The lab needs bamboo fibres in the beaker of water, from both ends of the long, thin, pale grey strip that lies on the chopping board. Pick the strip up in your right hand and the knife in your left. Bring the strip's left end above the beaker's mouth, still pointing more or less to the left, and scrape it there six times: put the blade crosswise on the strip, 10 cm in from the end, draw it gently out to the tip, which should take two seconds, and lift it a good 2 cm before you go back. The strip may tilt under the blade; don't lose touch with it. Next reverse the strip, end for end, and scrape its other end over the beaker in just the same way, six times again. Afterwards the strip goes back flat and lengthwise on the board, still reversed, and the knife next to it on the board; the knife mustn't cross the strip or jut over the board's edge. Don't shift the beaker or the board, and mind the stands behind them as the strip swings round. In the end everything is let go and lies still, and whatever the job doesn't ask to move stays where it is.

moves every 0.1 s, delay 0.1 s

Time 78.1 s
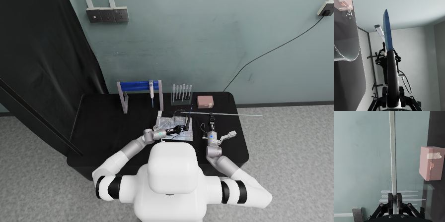C557 R571763412508499600499600501008e610749283 L531761385597499524501401490024e413753311

L486503501
L486503501
L486503502
L485504501
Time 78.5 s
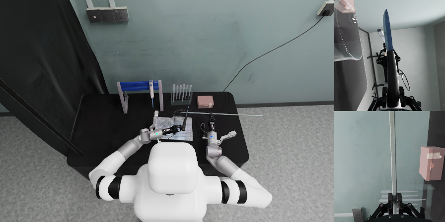C557 R571763412508499600499600501008e610749283 L526761386597499524501401490024e410752310

L485504501
L486503501
L486503501
L486503501
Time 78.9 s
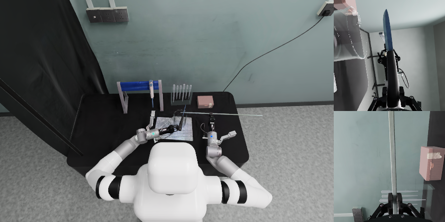C557 R571763412508499600499600501008e610749283 L520762386597499524501401490024e406750309

L485496502
L485488502
L485475502
L486466501e488493495
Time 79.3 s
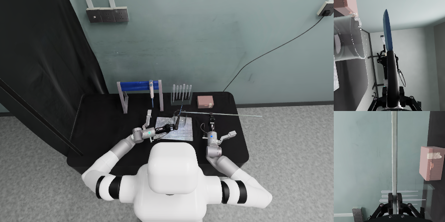C557 R571763412508499600499600501008e610749283 L515759387597499525502400491024e403748308

L491476501e494497496
L497491501
hold
hold
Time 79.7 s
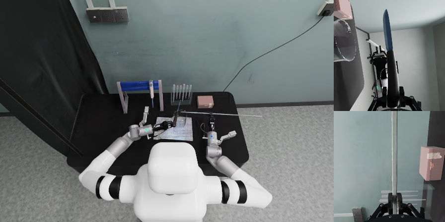C557 R571763412508499600499600501008e610749282 L512751387597499525502400490024e400747307

hold
R494503488 L493500496504502503490
R488506476 L486499493507505506490
R477512473 L480501496509506508490
R471513475e484514484 L479502499510506508490
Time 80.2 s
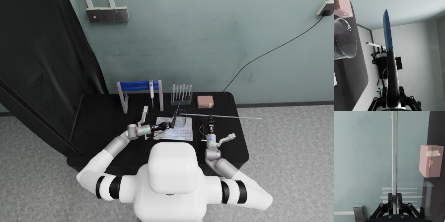C557 R569763407509498600500600502008e610750280 L508752385598503520506402483024e397744307

R471511478e482515486 L479504501509505508490
R471514482494500501500 L479505501509505508490
R467514486491500501500 L478506501510506509490
R467509490492499501500 L480506502509505508490
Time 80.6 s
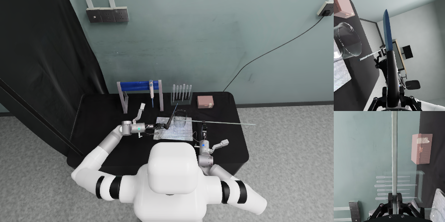C557 R557768399509503600500600497008e604754277 L500753384599512512515406469024e393740309

R467509492490498501500 L480506502509505508490
R465511494487499501500e481513509 L479508501509506509490
R468507496488499501500e477515506 L481507502508505508490
R469510496487499502500 L481507502508505508490
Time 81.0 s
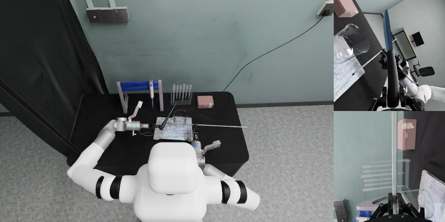C557 R544773396508519598499598481008e599758282 L492756384597522506522414455024e390735311

R467511498487499502500 L479509502509506509490e490481508
R468508499489498501500e474512512 L480507503508505508490e491482507
R469511501489499501500e468514508 L480507503509506508490
R469518500486500501500 L479508502510507508490
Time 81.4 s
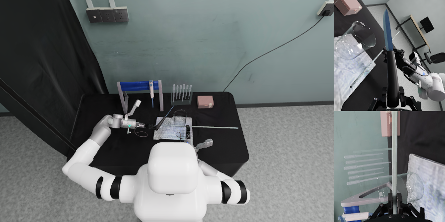C557 R532777396507537593498593463008e590762288 L485759384595532500526423442024e387729313

R471513501488499501500 L481507503509505507490
R471512503488499501500e463510507 L481508503509505508490
R470518503486499500500e455511503 L479509503509506509490
R474519501487500501500 L481507504508505507490
